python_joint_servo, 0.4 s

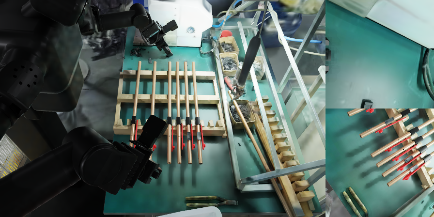R joints -45 -98 41 -138 -66 57 34, 330 -299 334, 21 37 -91, 87 -49 0, 29. L joints 14 32 23 -93 39 60 5, 348 549 28, 47 17 -87, 34 -94 0, 26. Camera 384 -610 1039, -4 60 -80, 100 6 0
right.servo_j([-0.783, -1.710, 0.723, -2.412, -1.143, 0.995, 0.590])
right.gripper.move(0.029)
left.servo_j([0.249, 0.562, 0.409, -1.630, 0.672, 1.045, 0.080])
left.gripper.move(0.026)

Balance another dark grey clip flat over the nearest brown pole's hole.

left.servo_j([0.232, 0.566, 0.390, -1.597, 0.661, 1.025, 0.070])
left.gripper.move(0.025)
